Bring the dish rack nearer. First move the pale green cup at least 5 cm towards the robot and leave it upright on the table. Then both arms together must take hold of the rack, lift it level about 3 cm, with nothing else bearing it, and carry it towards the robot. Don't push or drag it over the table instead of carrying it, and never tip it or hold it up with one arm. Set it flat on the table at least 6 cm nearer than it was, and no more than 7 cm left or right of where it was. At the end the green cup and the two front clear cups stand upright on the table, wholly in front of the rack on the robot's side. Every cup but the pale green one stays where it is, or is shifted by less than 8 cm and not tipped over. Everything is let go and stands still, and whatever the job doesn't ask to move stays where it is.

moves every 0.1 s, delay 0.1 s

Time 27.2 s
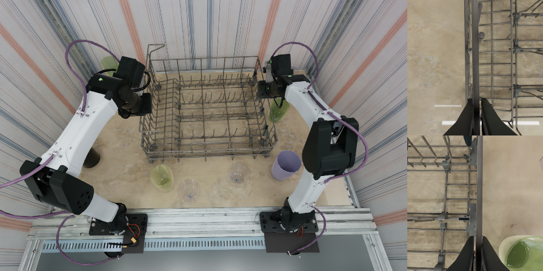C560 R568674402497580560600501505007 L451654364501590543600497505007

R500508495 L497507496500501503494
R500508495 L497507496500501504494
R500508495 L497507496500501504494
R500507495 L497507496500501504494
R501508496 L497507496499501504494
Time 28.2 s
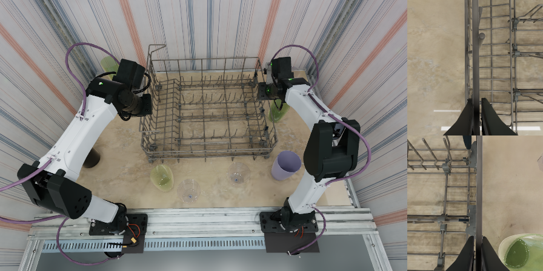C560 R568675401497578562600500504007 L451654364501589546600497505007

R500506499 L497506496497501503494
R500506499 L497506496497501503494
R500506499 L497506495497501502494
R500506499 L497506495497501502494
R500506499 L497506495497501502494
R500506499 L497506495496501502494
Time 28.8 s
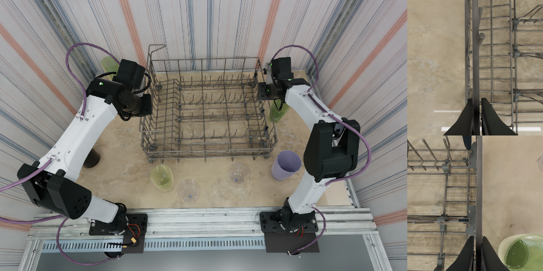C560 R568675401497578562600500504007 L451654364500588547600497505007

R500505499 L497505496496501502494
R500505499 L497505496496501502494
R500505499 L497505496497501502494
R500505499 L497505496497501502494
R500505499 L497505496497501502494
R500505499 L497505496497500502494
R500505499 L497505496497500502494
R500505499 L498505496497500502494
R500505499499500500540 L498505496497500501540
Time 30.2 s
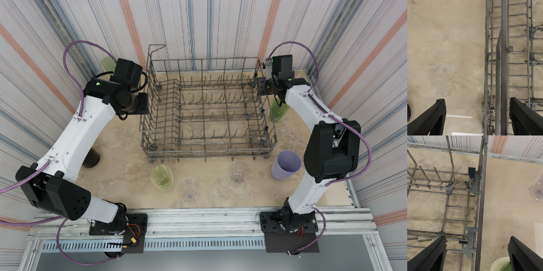C560 R568669406498570571599493511055 L445652366491586551599506508056

R502496466486507507500 L517480481492503492500
R502480461487507507500 L518472476491504492500
R501475463489507507500 L518477475490504493500
R501477467489507507500 L517490475487503494500
R500496472487507507500 L515511479484503495500
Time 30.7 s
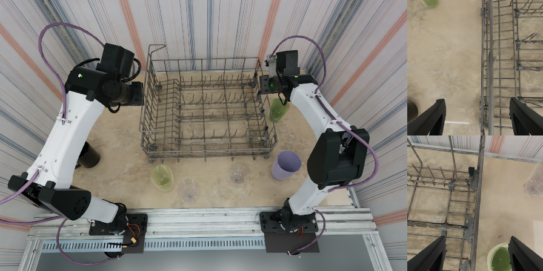C560 R569659401498570571599493511055 L446635363493582557600503507056

R500512476485507507500 L515521484484502495500
R500520478485507507500 L514523487486502495500
R500519480486507507500 L515520490488502494500
R500517481487507507500 L516518491489502494500
R500517482488507507500 L516518492490502493500
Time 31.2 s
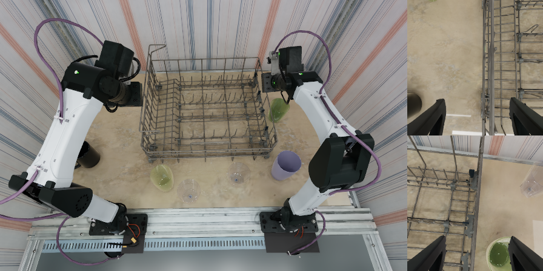C560 R569656399498572570599493511055 L446635360492585552600505507056

R500515483489507506500 L516515493491503493500
R499513486490506505500 L513510494494503494500
R499511488492504504500 L510506495496502495500
R500509491494503503500 L507504497497502497500
R500509493495502502500 L504503499
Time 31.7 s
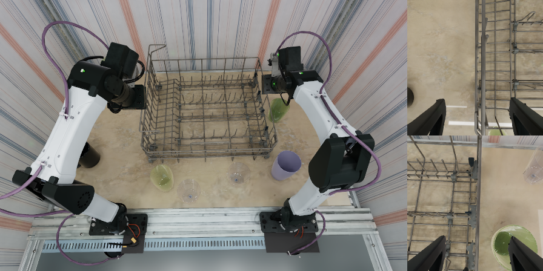C560 R569658395498576565600498506055 L449638359496589546600501506056

R500507496496501501500 L501502500
R500505498
R500503500
R500502502
R500501503 L499499501
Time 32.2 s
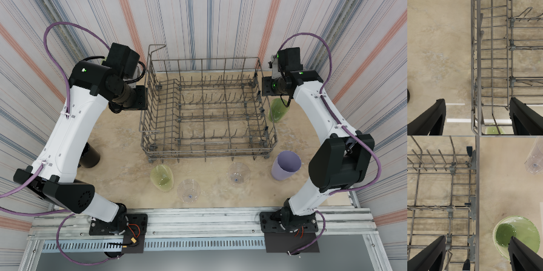C560 R569660394498578562600499503055 L450639358498590544600500505056

R500501503
R500502502
R500503502
R500503502
R500503501
R500502501
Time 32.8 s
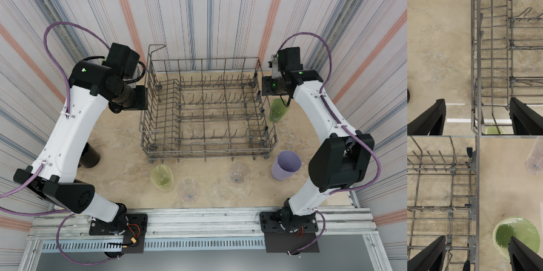C560 R569660394498578562600499504055 L450639358498590544600500505056

hold
hold
hold
hold
hold
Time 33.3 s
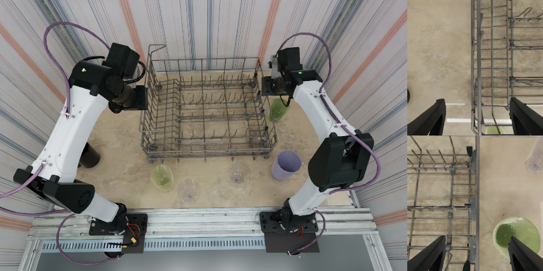C560 R569660394498579562600499504055 L450639358498590544600500505056

hold
hold
hold
hold
hold
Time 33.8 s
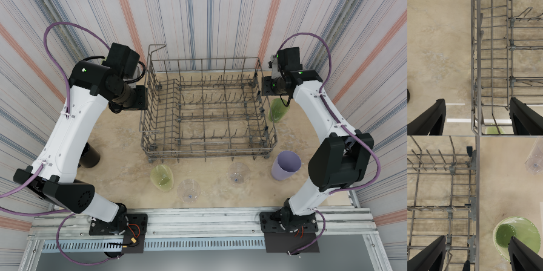C560 R569660394498579562600499504055 L450639358498590544600500505056

hold
hold
hold
hold
hold
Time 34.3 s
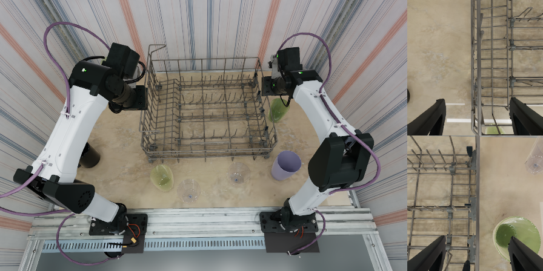C560 R569660394498579562600499504055 L450639358498590544600500505056

done
